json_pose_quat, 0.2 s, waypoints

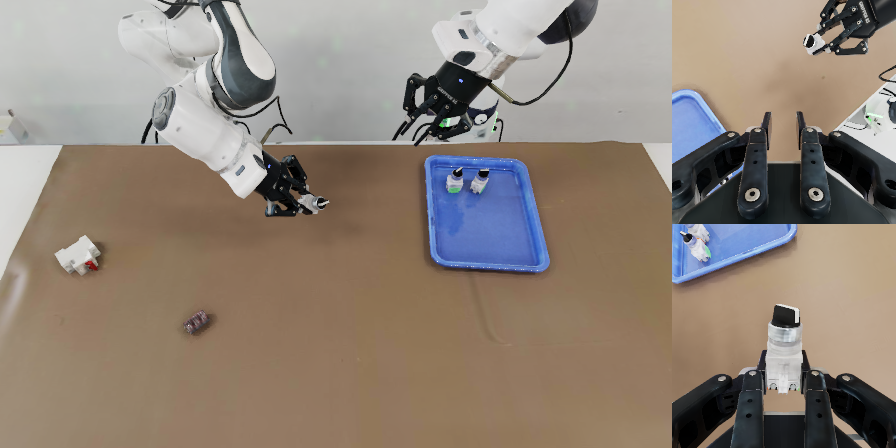R 468 -74 148, -3 62 -78, 93 -27 -26, 29. L 443 125 316, -1 -45 -89, -52 -76 39, 27. Camera 1040 -33 875, -58 2 -81, 3 100 0
{"right": {"position": [0.468, -0.074, 0.148], "rotation": [0.282, -0.778, -0.534, -0.172], "gripper": 0.029}, "left": {"position": [0.443, 0.125, 0.316], "rotation": [0.225, 0.936, -0.266, 0.056], "gripper": 0.027}}

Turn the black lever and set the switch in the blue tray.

{"right": {"position": [0.455, -0.062, 0.165], "rotation": [0.308, -0.721, -0.582, -0.215], "gripper": 0.000}, "left": {"position": [0.430, 0.091, 0.307], "rotation": [0.248, 0.918, -0.296, 0.090], "gripper": 0.023}}
